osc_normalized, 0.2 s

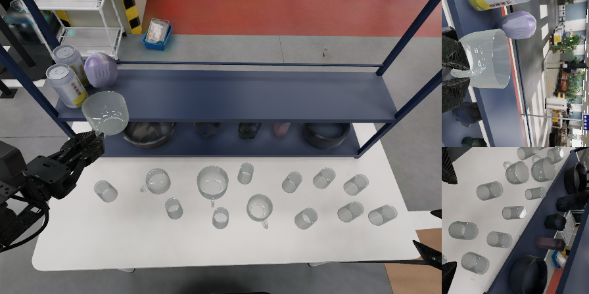R 281 -479 223, 58 52 -63, 67 -74 1, 95. L 486 281 312, 87 -40 -28, -42 -91 1, 10. Camera 148 16 849, 49 -5 -87, -3 -100 3

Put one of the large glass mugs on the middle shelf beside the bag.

[0.000, 0.000, 0.000, 0.000, 0.000, 0.000, -1.00, 0.007, -0.001, -0.003, 0.000, 0.000, 0.000, 1.00]
